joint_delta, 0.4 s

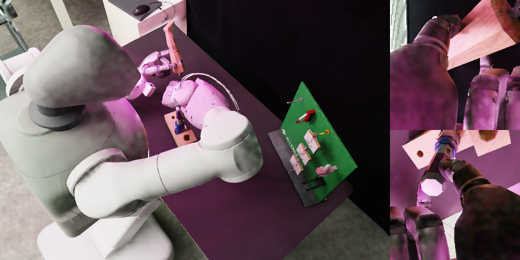R joints 121 -27 -42 109 -126 -10 19, 361 9 193, 33 5 -94, 8 -100 -2, 21, tips -47 -81 197, -44 -111 197, -26 -78 97, -6 -81 91, 13 -87 80. L joints 0 -20 79 96 -69 -10 21, 472 163 242, 48 -83 29, 88 45 -18, 37, tips -52 75 194, -53 124 195, -28 80 95, -8 83 91, 11 89 81. Camera -20 -527 1156, 33 39 -86, 77 -64 0

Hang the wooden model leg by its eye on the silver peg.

R491518479491494485476479t500500500i500500500 L500500500500500500500463t500500500i500500500m500500500r500500500
